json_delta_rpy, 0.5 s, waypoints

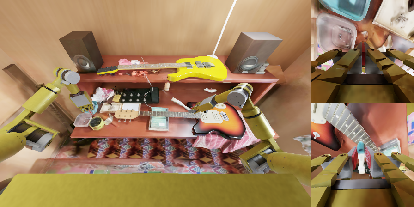R 537 -263 138, 34 38 -86, -74 67 0, 19. L 540 485 98, 0 0 -100, 39 -92 0, 0. Base. Head 0 49. Camera 62 0 752, 66 0 -75, 0 -100 0

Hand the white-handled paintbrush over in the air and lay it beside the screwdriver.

{"right": {"position": {"x": 12.8, "y": -198.1, "z": 0.3}, "rotation": {"roll": 0.2, "pitch": 0.0, "yaw": -15.9}, "grip": 0.18}, "left": {"position": {"x": 2.0, "y": 6.1, "z": -3.8}, "rotation": {"roll": -0.2, "pitch": -0.1, "yaw": -0.2}}, "head": {"pan": 0.0, "tilt": -0.1}}
